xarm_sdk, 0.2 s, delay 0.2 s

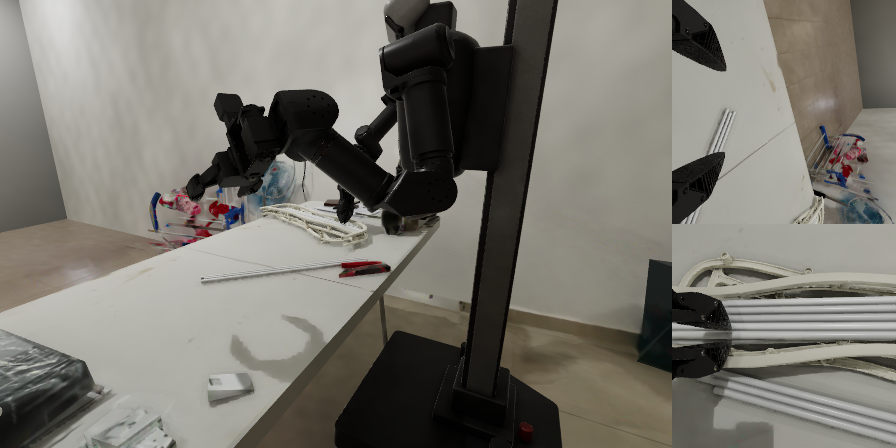R 380 -178 49, 7 23 -97, -31 -92 -24, 13. L 380 455 255, 77 -29 -57, -37 -93 -3, 92. Camera -223 1008 421, 45 -85 -28, -88 -47 0
right.set_servo_cartesian([380.0, -177.6, 49.4, -166.3, 0.4, -18.4])
right.set_gripper_position(121)
left.set_servo_cartesian([379.6, 455.2, 254.8, -177.3, -54.9, -24.0])
left.set_gripper_position(850)

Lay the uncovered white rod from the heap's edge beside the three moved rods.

right.set_servo_cartesian([380.0, -176.3, 43.5, -166.2, 0.5, -18.5])
right.set_gripper_position(111)
